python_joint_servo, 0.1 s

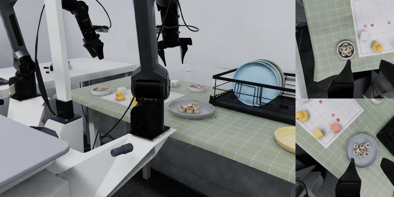R joints 21 76 -54 -4 49 -15, 290 -205 208, 36 10 -93, 57 -81 14, 59. L joints -14 82 -57 -2 48 0, 307 204 193, 31 -10 -94, -32 -95 0, 61. Camera -567 -676 372, 79 54 -30, 57 -82 0
right.servo_j([0.363, 1.331, -0.938, -0.063, 0.851, -0.269])
right.gripper.move(0.059)
left.servo_j([-0.238, 1.423, -0.989, -0.033, 0.846, 0.001])
left.gripper.move(0.061)

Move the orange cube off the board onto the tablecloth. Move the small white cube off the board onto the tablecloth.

right.servo_j([0.414, 1.518, -1.088, -0.051, 0.915, -0.322])
right.gripper.move(0.058)
left.servo_j([-0.284, 1.615, -1.146, -0.025, 0.918, 0.021])
left.gripper.move(0.060)
